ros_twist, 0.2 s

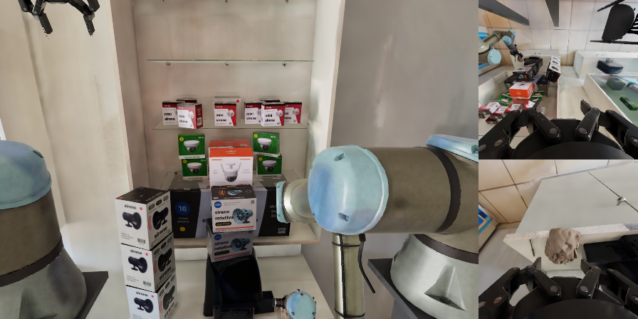R 505 -225 59, 74 -13 -66, 17 98 0, 87. L 375 362 961, 47 -1 -88, -1 100 -2, 87. Camera -329 33 856, 96 -7 -27, -7 -100 0

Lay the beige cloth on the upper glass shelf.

right_twist: {linear: {x: 0.007, y: -0.001, z: -0.008}, angular: {x: 0.00, y: 0.00, z: 0.00}}
right_gripper: {position: 0.088}
left_twist: {linear: {x: 0.000, y: 0.000, z: 0.000}, angular: {x: 0.00, y: 0.00, z: 0.00}}
left_gripper: {position: 0.087}
